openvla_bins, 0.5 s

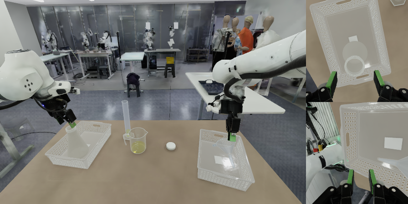R 351 163 634, -12 98 -13, 26 16 95, 28. L -405 105 673, 9 79 61, 92 16 -34, 69. Camera 591, -1 -90 -45

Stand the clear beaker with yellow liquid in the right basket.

79 123 133 147 138 130 84 93 119 129 128 128 128 207
